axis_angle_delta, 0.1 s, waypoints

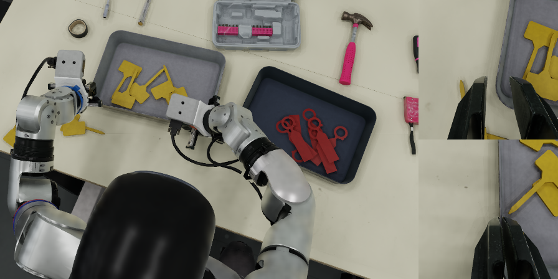R 305 85 37, 5 64 -77, 99 5 11, 3. L 312 296 70, 60 14 -79, 23 -97 0, 22. Camera 15 -63 925, 29 9 -95, 30 -95 0

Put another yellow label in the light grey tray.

right position: 0.0 0.0 0.0; rotation: 0.78 -0.61 -0.11 0.6; gripper: 0.0
left position: -2.5 2.6 -0.6; rotation: -0.11 0.20 0.97 5.6; gripper: 2.2
